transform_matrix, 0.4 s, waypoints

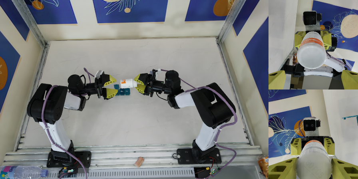R 327 -19 155, 30 95 -10, -21 -4 -98, 40. L 309 84 160, 11 -99 0, 19 2 98, 69. Camera -178 -11 956, 50 0 -86, -2 -100 -2
right matrix: 0.931 -0.214 0.295 0.327 -0.310 -0.037 0.950 -0.019 -0.193 -0.976 -0.101 0.155; gripper: 0.040
left matrix: 0.975 0.193 0.114 0.309 0.112 0.020 -0.993 0.084 -0.194 0.981 -0.003 0.160; gripper: 0.069

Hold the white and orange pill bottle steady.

right matrix: 0.941 -0.195 0.278 0.322 -0.290 -0.032 0.957 -0.022 -0.177 -0.980 -0.087 0.160; gripper: 0.030
left matrix: 0.976 0.193 0.101 0.315 0.100 0.016 -0.995 0.061 -0.194 0.981 -0.004 0.160; gripper: 0.070
